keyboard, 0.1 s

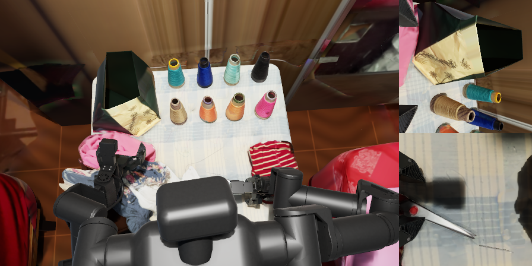R 171 1317 172, -21 98 0, -3 -1 100, 54. L -266 1100 318, 7 62 78, 100 0 -9, 108. Camera 1331, -1 95 30, 100 1 0

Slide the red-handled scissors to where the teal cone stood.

R> d3 s3 x1
